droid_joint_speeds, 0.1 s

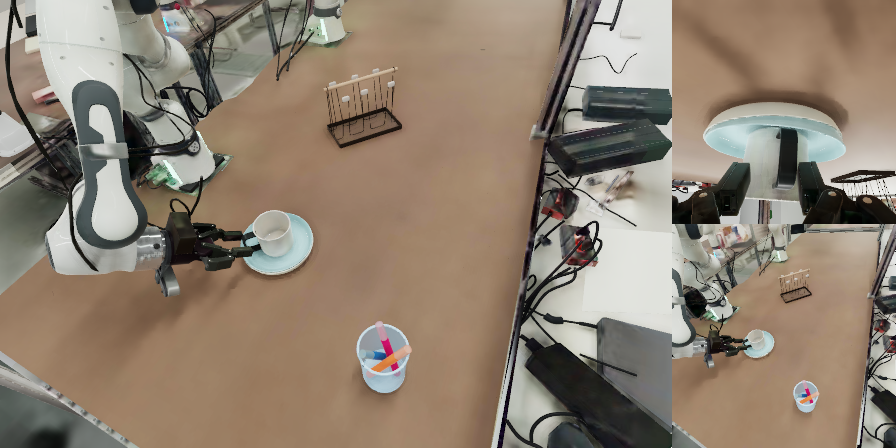R joints -19 29 -39 -129 65 98 21, 386 -226 76, 43 70 -57, -85 52 0, 40. Camera 889 -582 738, -36 56 -75, 89 43 -11

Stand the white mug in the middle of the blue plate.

[-0.03, -0.21, -0.24, 0.12, -0.25, -0.25, 0.15, 0.00]
